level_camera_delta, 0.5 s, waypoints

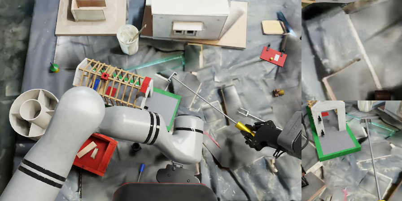R 270 771 172, -50 76 41, 64 0 77, 18. L 72 837 126, 2 100 6, -96 0 28, 29. Camera 853, -1 95 32, 100 1 0

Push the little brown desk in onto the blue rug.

R500500500500500500482 L500501499500499500471
